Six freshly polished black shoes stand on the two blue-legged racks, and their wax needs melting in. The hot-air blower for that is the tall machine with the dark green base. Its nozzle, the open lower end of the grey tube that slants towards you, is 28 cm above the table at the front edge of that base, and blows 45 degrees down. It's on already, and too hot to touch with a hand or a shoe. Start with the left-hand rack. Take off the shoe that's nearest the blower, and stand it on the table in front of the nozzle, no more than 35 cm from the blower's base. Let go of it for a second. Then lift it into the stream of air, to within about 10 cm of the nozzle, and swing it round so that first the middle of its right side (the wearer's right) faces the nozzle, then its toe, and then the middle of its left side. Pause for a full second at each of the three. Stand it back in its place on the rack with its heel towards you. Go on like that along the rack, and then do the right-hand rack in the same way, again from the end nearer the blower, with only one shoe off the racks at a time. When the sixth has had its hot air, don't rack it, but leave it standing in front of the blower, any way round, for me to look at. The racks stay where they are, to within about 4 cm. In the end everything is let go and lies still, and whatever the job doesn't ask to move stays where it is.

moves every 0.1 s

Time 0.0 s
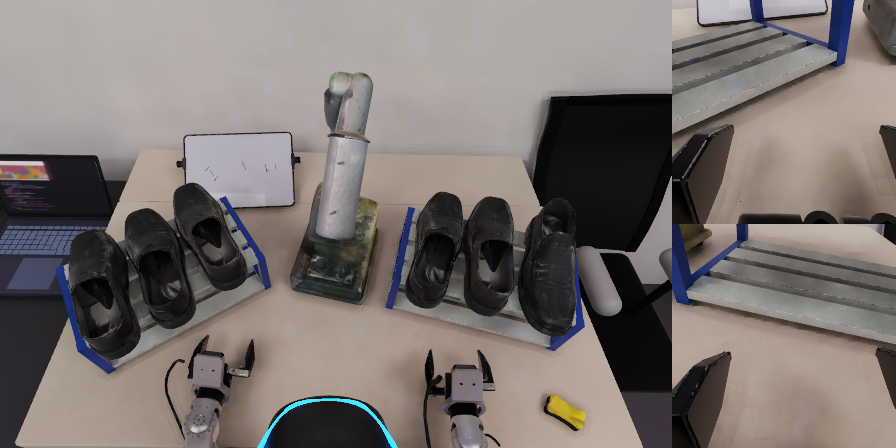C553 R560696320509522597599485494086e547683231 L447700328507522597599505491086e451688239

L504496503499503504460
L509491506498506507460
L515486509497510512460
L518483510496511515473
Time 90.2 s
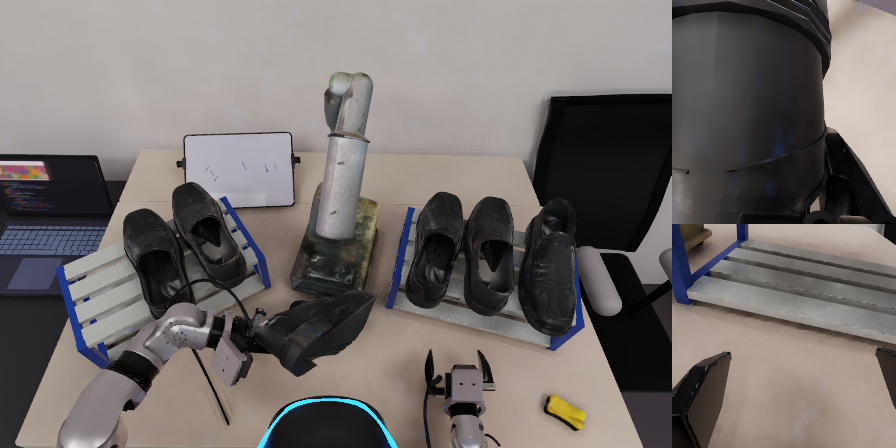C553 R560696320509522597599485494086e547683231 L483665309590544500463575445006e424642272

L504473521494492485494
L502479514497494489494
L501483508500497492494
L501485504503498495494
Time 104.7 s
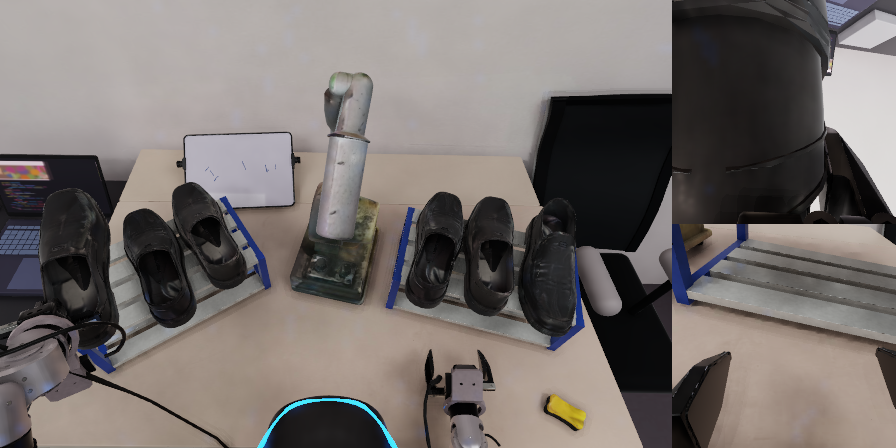C553 R560696320509522597599485494086e547683231 L397636314453554570414488451006e421628248

L489535513494494491494
L494536517495496490494
L498535517495498491494
L501531514498499493494
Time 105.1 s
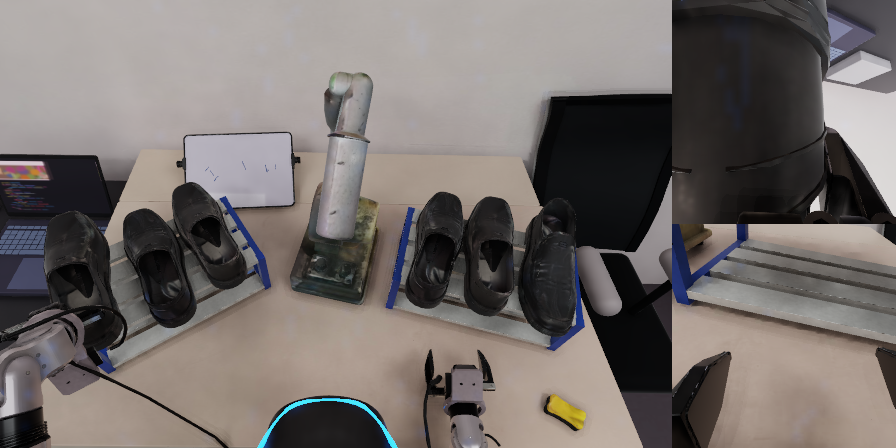C553 R560696320509522597599485494086e547683231 L392649317452564560418491444006e421628251

L503527510500500494494
L506524509500501495494
L507519509500502496494
L509515509501503497494
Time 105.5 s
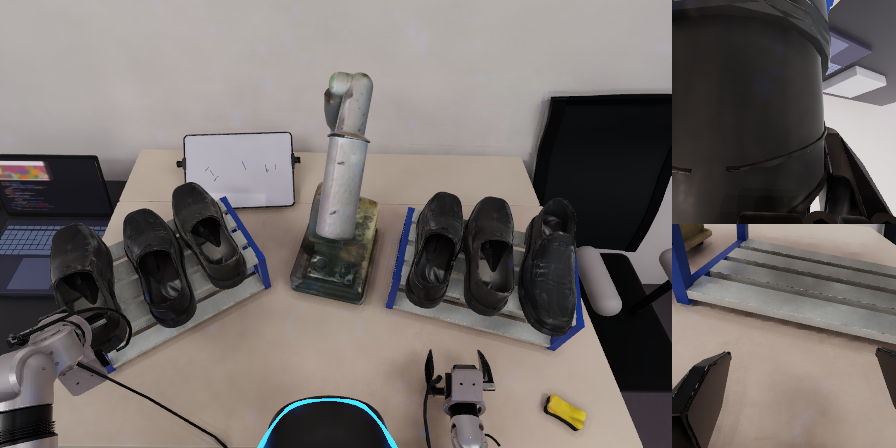C553 R560696320509522597599485494086e547683231 L390657317452567557419492441006e421629252

L508512507502503497494
L509511506502503497494
L507510505502502497494
L507510505501502498494
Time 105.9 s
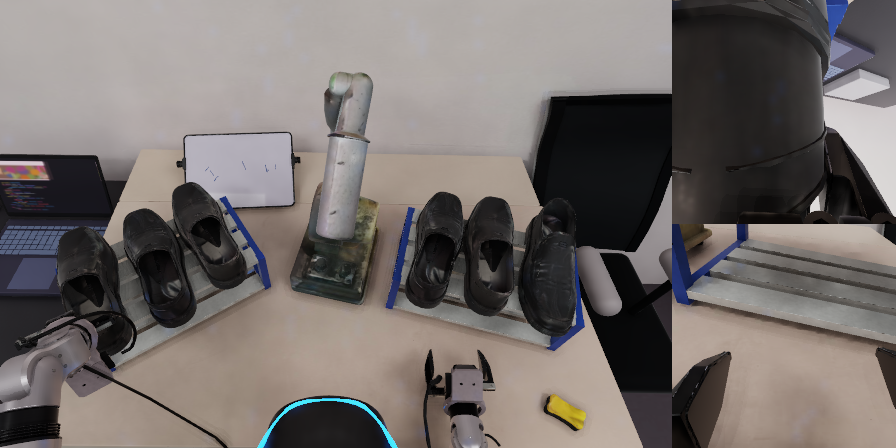C553 R560696320509522597599485494086e547683231 L390661318452567557419492442006e421629251

L507510505501502498494
L507508505502502497494
L507505504502502497494
L506503504502502497494
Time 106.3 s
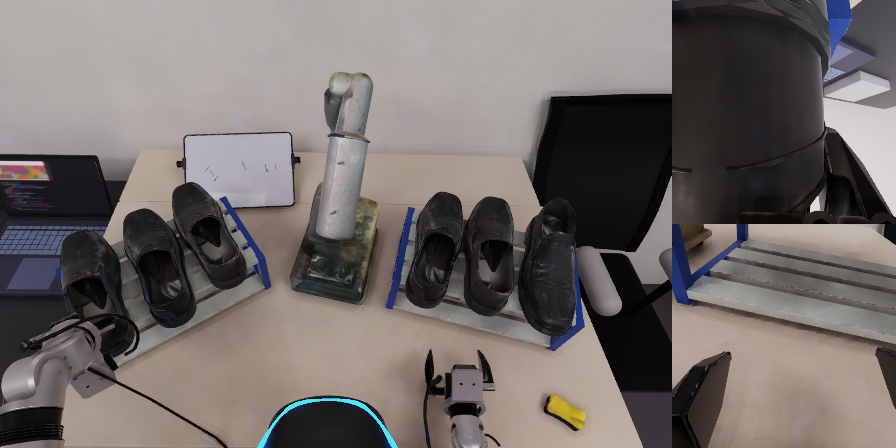C553 R560696320509522597599485494086e547683231 L391663318452567557419492442006e421629251

L507502504501502497494
L506502504501502498494
L506501504501502498494
L507501504501502497494
